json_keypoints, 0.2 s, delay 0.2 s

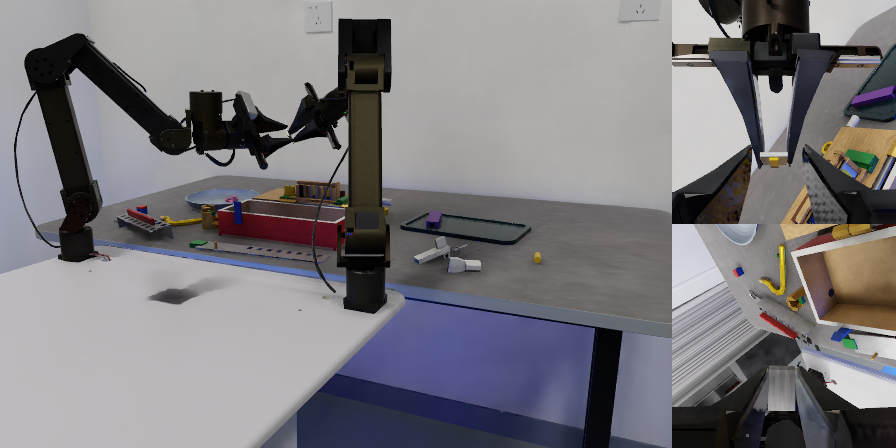R 339 -2 223, -14 81 -57, -41 -58 -71, 17. L 313 8 225, 85 -53 -6, -41 -58 -70, 33. Camera -817 -631 371, 88 40 -26, 41 -91 -1
{"right": {"points": [356.0, -99.2, 291.9, 346.9, 8.3, 236.3, 331.7, -13.2, 209.7]}, "left": {"points": [211.4, 71.3, 232.2, 302.0, -7.8, 207.0, 323.7, 23.0, 243.9]}}

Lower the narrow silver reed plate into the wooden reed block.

{"right": {"points": [355.6, -99.4, 291.8, 342.9, 3.1, 229.9, 334.7, -8.4, 215.7]}, "left": {"points": [215.2, 71.3, 232.6, 306.6, -6.1, 205.9, 328.0, 23.7, 242.0]}}
